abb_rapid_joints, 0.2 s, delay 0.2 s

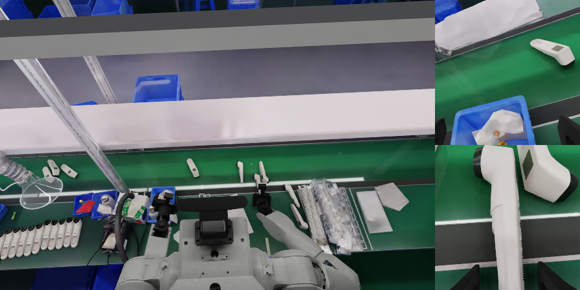R joints 5 -44 35 103 -56 -14 -39, 501 -266 14, 77 -7 -63, -8 -100 1, 46. L joints -31 15 -2 -126 -5 27 -1, 449 248 181, 93 -2 -37, -14 -94 -30, 90. Camera -88 -16 1400, 57 -1 -82, -5 -100 -2
T_ROB_R: MoveAbsJ [5.4,-43.5,34.6,102.7,-56.3,-14.3,-39.1], vmax, fine, tool0;
T_ROB_R: g_MoveTo 45.8;
T_ROB_L: MoveAbsJ [-30.7,15.1,-1.6,-125.7,-5.2,27.0,-0.9], vmax, fine, tool0;
T_ROB_L: g_MoveTo 89.5;

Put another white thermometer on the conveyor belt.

T_ROB_R: MoveAbsJ [-3.2,-41.6,33.7,98.6,-66.3,-31.7,-38.5], vmax, fine, tool0;
T_ROB_R: g_MoveTo 44.1;
T_ROB_L: MoveAbsJ [-30.7,15.0,-1.8,-125.9,-5.3,27.2,-1.0], vmax, fine, tool0;
T_ROB_L: g_MoveTo 89.4;
